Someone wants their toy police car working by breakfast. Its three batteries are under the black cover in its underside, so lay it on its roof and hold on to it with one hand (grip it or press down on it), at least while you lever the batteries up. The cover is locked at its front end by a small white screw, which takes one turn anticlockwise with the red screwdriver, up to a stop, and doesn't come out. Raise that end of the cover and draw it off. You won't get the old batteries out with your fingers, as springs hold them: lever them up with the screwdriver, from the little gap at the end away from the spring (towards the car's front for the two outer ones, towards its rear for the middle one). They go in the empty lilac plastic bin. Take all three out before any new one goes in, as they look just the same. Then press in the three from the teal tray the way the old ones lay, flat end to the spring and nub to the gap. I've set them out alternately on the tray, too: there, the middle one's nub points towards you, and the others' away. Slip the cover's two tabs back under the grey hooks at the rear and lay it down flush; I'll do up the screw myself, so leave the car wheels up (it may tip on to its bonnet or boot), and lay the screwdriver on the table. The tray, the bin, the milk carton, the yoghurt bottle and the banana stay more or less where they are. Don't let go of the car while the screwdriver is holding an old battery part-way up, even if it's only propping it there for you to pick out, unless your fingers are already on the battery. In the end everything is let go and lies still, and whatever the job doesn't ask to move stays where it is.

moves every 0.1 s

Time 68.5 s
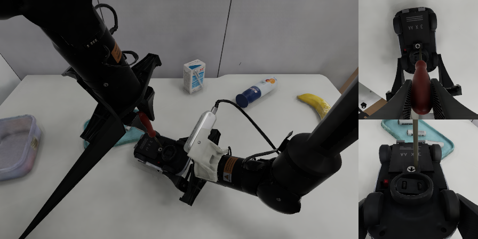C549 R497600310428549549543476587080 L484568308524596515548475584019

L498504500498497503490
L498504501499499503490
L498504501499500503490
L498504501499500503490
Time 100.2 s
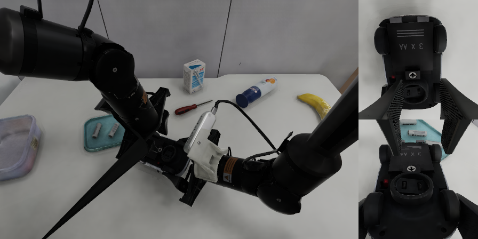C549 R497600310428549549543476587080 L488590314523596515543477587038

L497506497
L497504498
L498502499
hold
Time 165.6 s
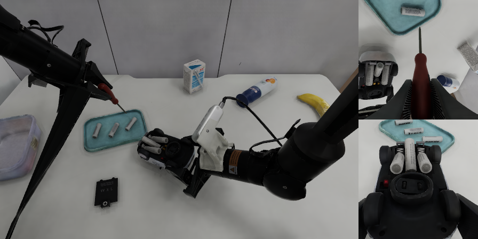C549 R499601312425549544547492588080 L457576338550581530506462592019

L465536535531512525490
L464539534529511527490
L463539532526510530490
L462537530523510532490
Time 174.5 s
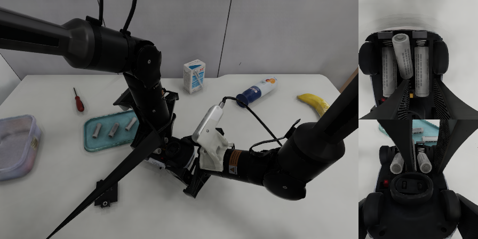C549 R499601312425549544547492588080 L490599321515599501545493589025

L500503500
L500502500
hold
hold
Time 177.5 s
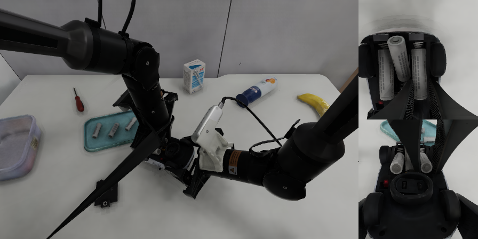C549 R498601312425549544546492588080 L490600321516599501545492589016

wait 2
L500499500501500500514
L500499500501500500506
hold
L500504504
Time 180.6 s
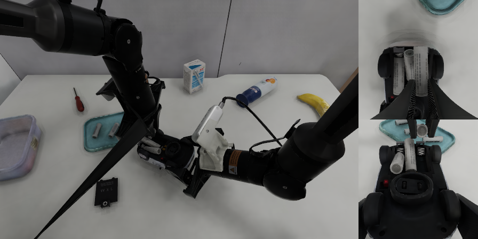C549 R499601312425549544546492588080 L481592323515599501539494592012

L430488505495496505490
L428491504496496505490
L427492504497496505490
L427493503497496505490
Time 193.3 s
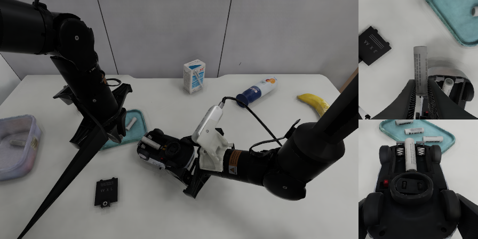C549 R499601312425549544546492588080 L462589316512599498536498593012

L422496507497494506490
L422497507498495506490
L422498506499495506490
L421499505499495506490
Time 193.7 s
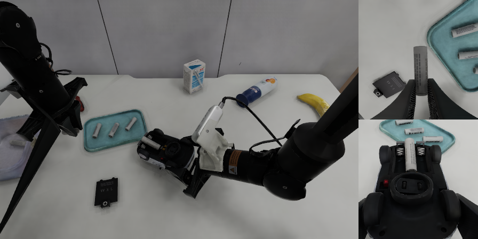C549 R499601312425549544546492588080 L437588319507600497528501596012

L421500503499494506490
L421500502500494506490
L423504501501494505490
L423508500501494505490
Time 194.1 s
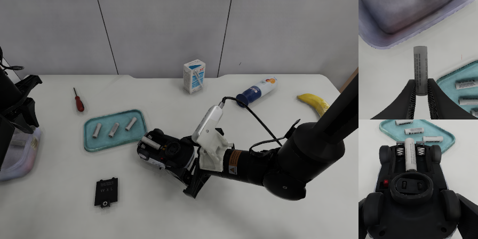C549 R499601312425549544546492588080 L412588320502600498518501598012

L428515501501494503490
L433522502502495502490
L456534504502497501490
L477541505
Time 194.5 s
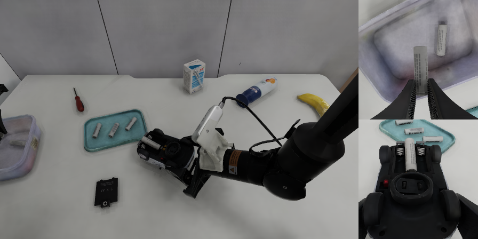C549 R499601312425549544546492588080 L393595320500600499512501599012

L493545504
L497546502
L498531501
L498517501
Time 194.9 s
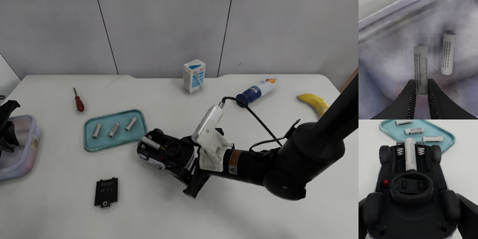C549 R499601312425549544546492588080 L392607320500600499512501599012

L499506501
L499504501
L499504500
L499504500
L499503500
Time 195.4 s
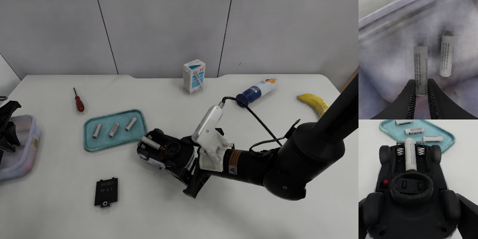C549 R499601312425549544546492588080 L392608321500600500513500599013

L500502500
L500501499
hold
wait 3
L500500500500500500515
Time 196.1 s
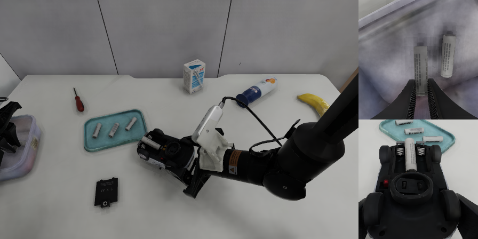C549 R499601312425549544546492588080 L392608320500600500513500599013

L500500500500500500515
L500500500500500500511
hold
hold
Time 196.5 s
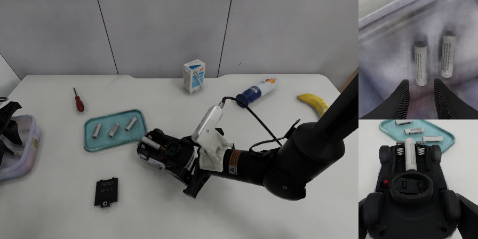C549 R499601312425549544546492588080 L392608320500600500513500599026

hold
L500484500
L500467500
L516456501500503500500
L531451502499505499500
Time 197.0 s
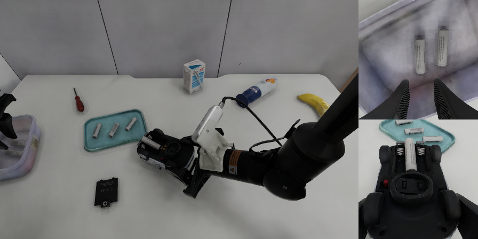C549 R499601312425549544546492588080 L394600321500600500514500599026

L554464503498507498500
L569476503497508496500
L577486502497508496500
L579490502498508495500
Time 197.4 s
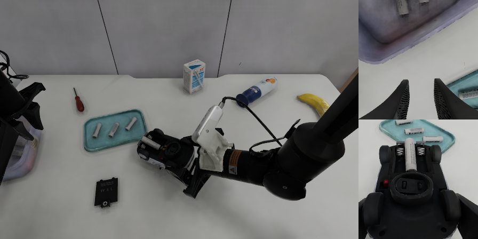C549 R499601312425549544546492588080 L416593322504600497525502597026

L580491502499507495500
L580492501500507495500
L580494499500507495500
L580496498500507495500
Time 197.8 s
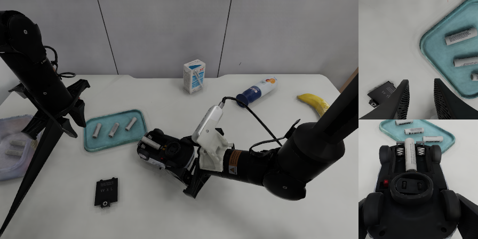C549 R499601312425549544546492588080 L442592323509600497535500594026

L580497498501507495500
L580498498502507495500
L576501498503506495500
L572502498504506496500
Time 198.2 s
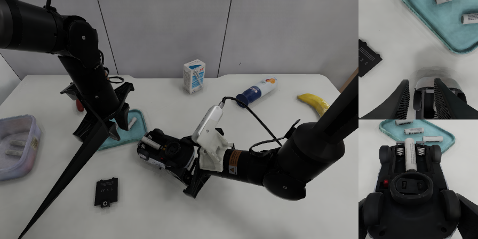C549 R499601312425549544546492588080 L467593321513599497543497590026

L554509500504504497500
L539515500503502498500
L520511502
L511504503
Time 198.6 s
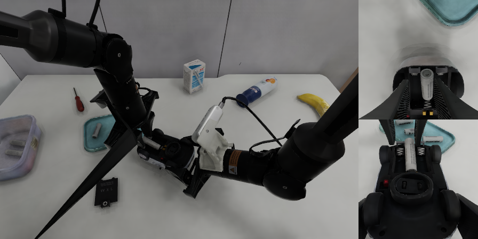C549 R499601312425549544546492588080 L478598320514599498546495589026

L506498503
L505496503
L504496503
L504496503
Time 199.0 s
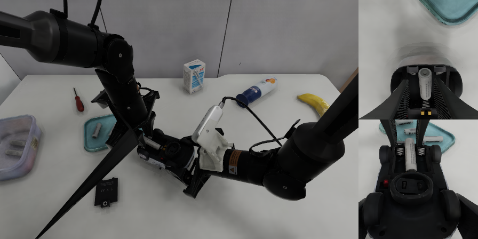C549 R499601312425549544546492588080 L479598321515599499546494589026

L503497502
L502498501
hold
hold
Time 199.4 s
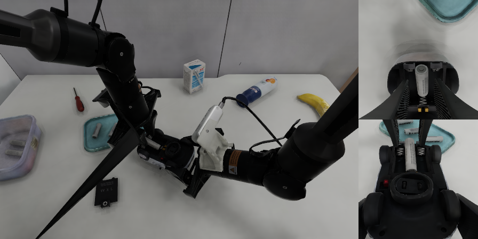C549 R499601312425549544546492588080 L480597321515599500545493589026

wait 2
L501505500500498499500
L503511500501496498500
L504514500500497499500
L502517497
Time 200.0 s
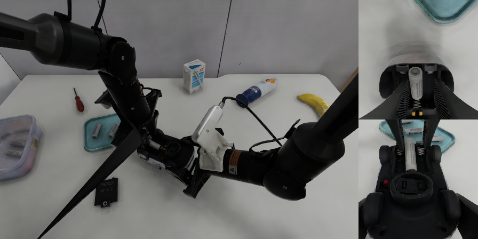C549 R499601312425549544546492588080 L481599322516599502543491590026

L500513495
L499508495
L499505496
L499504495
L499504495
L499504496
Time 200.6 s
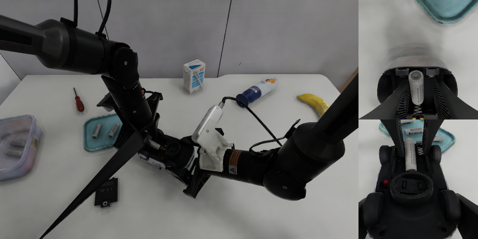C549 R499601312425549544546492588080 L481601322516599502543491590026

L499504496
L499503497
L499501498
L500500500
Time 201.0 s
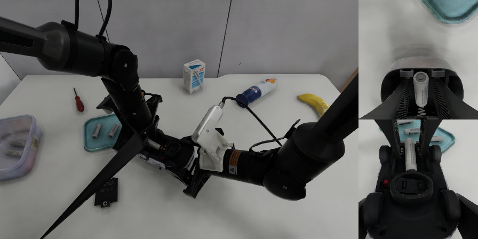C549 R499601312425549544546492588080 L481602321516599500543493590026

hold
hold
L500500500500500500475
L500500500500500500475
L500500500500500500488
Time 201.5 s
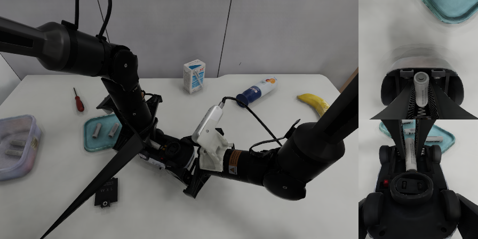C549 R499601312425549544546492588080 L481602321516599500543493590013

L500500500501500500488
L500500500500500500488
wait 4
L497490501
L494480501
L481474501501506500490
L468470503501512500490
L449474502501521501490
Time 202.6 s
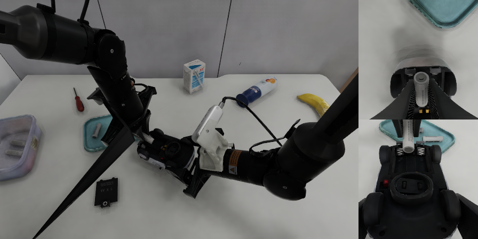C549 R499601312425549544547492588080 L475595322517599501549491587013

L435480498500526502490
L427487495499529504490
L425490493500530504490
L424493493500530504490
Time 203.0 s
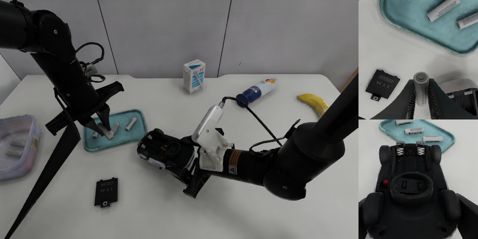C549 R499601312425549544547492588080 L452591322514599497572492569013

L423494492501531504490
L423495491501531505490
L423496491502531505490
L422497490502531505490
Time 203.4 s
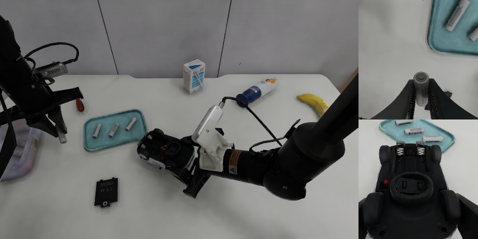C549 R499601312425549544547492588080 L427590320509600496590494543013

L422498490503531505490
L423502489503532506490
L425506489504532506490
L431512490505531506490
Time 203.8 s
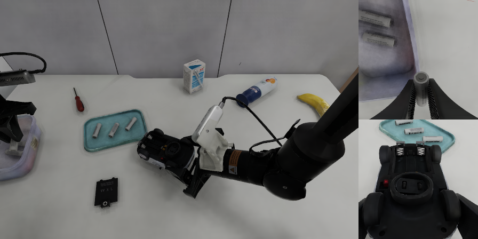C549 R499601312425549544547492588080 L403592316503600496599497512013

L437516493506530505490
L459527497504521504490
L479537499502512502490
L493542500501505501490
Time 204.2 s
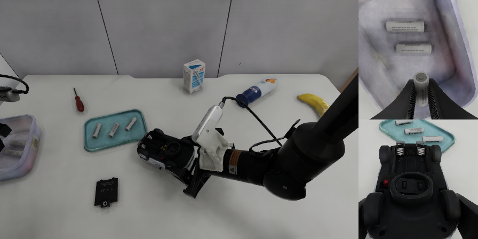C549 R499601312425549544547492588080 L390601315500600500600500490013

L496541501
L498526501
L498512502
L498503501
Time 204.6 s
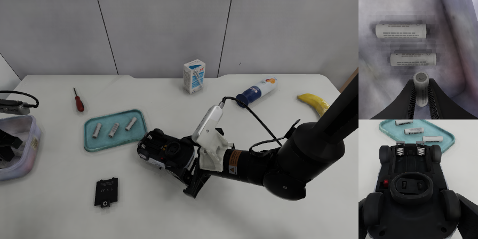C549 R499601312425549544547492588080 L390610315499600501599501489013

hold
hold
hold
L499500500499500500514
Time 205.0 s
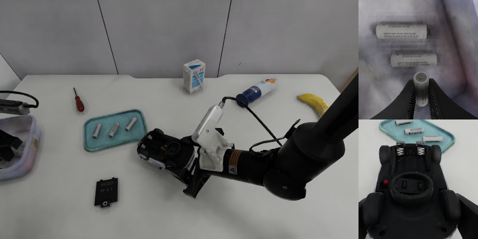C549 R499601312425549544547492588080 L390610315500600501599501489014

L500500500499500500514
L500500500500500500511
hold
hold
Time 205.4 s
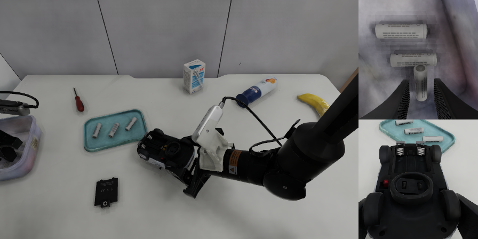C549 R499601312425549544547492588080 L390610315500600501599500489025

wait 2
L500484500
L500470499
L510457504
L520452508501501500500
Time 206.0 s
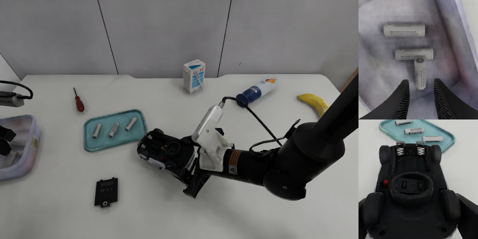C549 R499601312425549544547492588080 L391601316500600502599501489025

L540462516503501499500
L555473521504502498500
L564487525504502498505
L567495526505501498505
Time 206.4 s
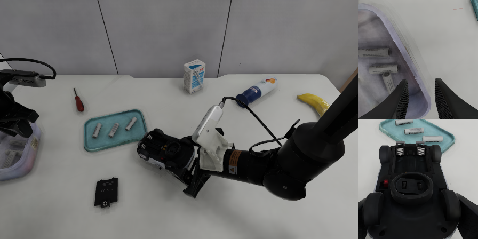C549 R499601312425549544547492588080 L408594323501600506599500485029

L568502527506501498506
L567509527506501498500
L566512529508501498500
L566513530509501498500
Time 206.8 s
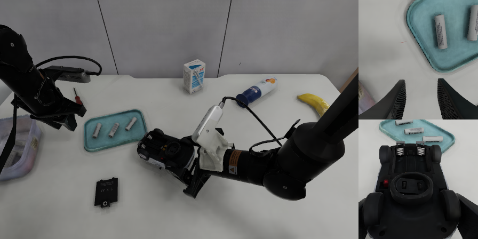C549 R499601312425549544547492588080 L431597331504599511598498483033

L563514529510501499500
L560514527510501499500
L543517521508501499500
L529520516506501499500
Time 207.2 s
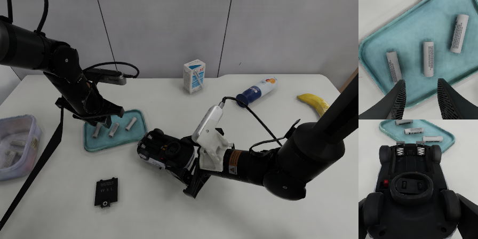C549 R499601312425549544547492588080 L448603338504598518598499481033

L515514510504500500500
L508506507503500500500
L504499506
L503498505
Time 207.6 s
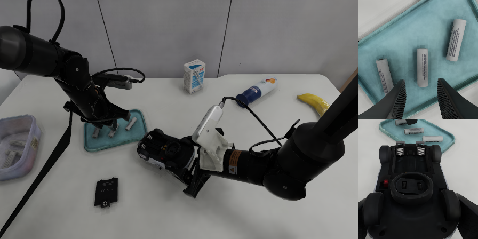C549 R499601312425549544547492588080 L450606339504598519598500481033

L503498505
L503498505
L503498504
L502499503
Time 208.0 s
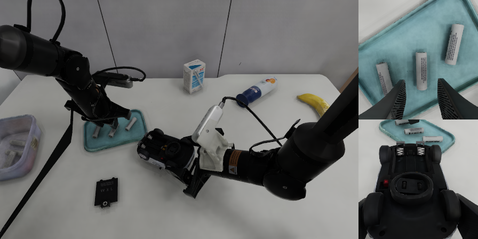C549 R499601312425549544547492588080 L450606340504598521598500481033

hold
hold
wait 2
L500509500
L500518501
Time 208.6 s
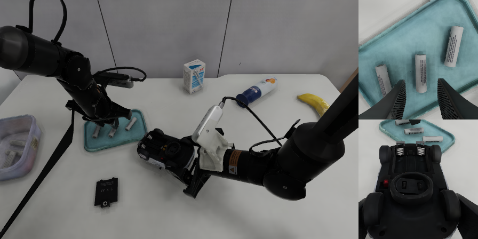C549 R499601312425549544547492588080 L451607340504598521598500481033

L500520500
L499518498
L498516496
L498515496
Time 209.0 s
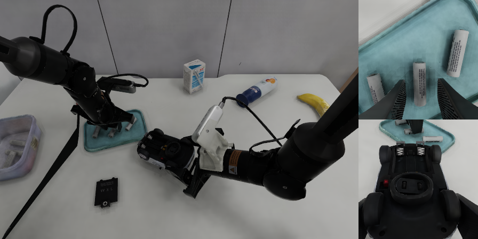C549 R499601312425549544547492588080 L451612341505597522598500480033

L498511495
L497507495
L497504495
L497503495
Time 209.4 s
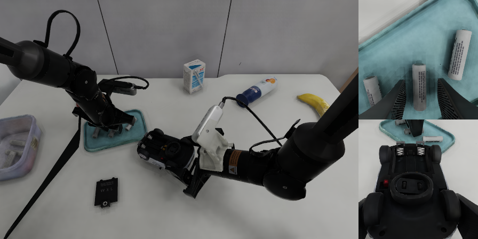C549 R499601312425549544547492588080 L451614341505597522598500481033

L497503495
L497503495
L497503495
L498502497
hold
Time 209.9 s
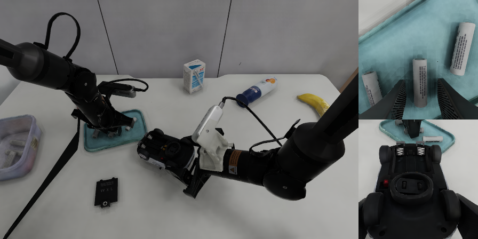C549 R499601312425549544547492588080 L451614340504598521598500480033

hold
hold
L499499501500501500467
L500499500500501500467
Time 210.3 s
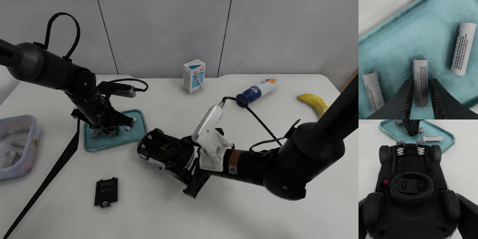C549 R499601312425549544547492588080 L451614340504598521598500481016

L500500500500501500481
L500500500500500500489
L500500500500500500489
L500500500500500500489
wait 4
L501488500
L501477499500502500490
L504472496500512503490
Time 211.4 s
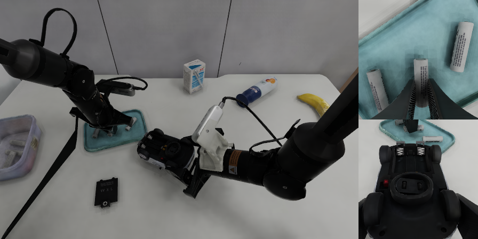C549 R499601312425549544547492588080 L450612340504598521598501478013

L509471495500522505490
L515472492500532506490
L518472490500538507490
L519471488499541508490
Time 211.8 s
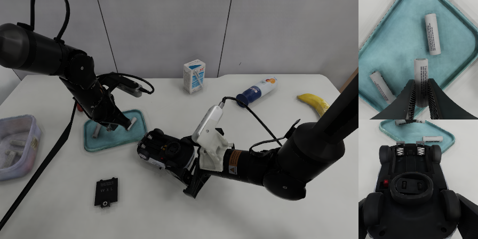C549 R499601312425549544547492588080 L454604337504598519584507446013

L520471487499541508490
L520471485499541508490
L520471485500541508490
L521473484500542507490
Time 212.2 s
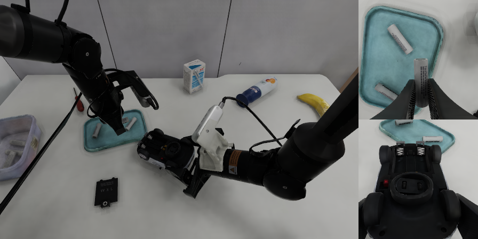C549 R499601312425549544547492588080 L460596333503599516550512414013

L522474484499542507490
L525480482499542507490
L528484480499542507490
L531491478498542506490
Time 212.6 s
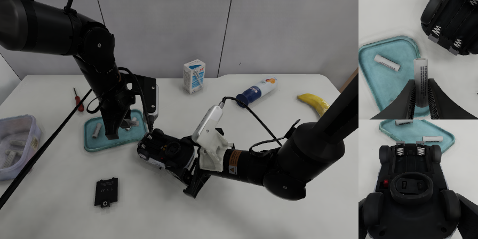C549 R499601312425549544547492588080 L469591328504599514503513401013

L533496479498541506490
L530502482498538506490
L527507483498534507490
L519513489498523505490
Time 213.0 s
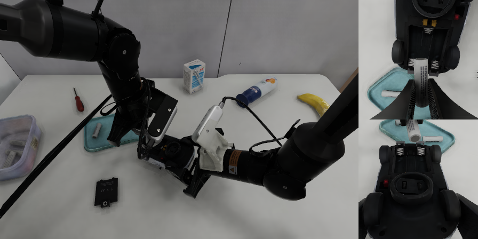C549 R499601312425549544547492588080 L478592323503599511462511408013

L512517494499514504490
L506512498499506502490
L504506500
L503501500
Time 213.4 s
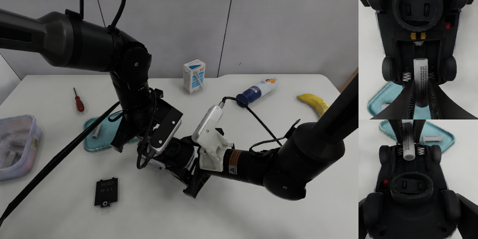C549 R499601312425549544547492588080 L480596321501600509455508411013

L503499500
L503499500
L503499500
L502499500
L502499500
hold
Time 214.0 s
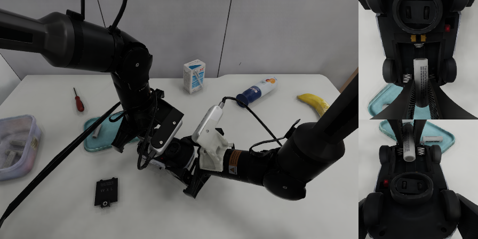C549 R499601312425549544547492588080 L480596321501600509455508411013

hold
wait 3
L499504501
L499508502500501501490
L499507502
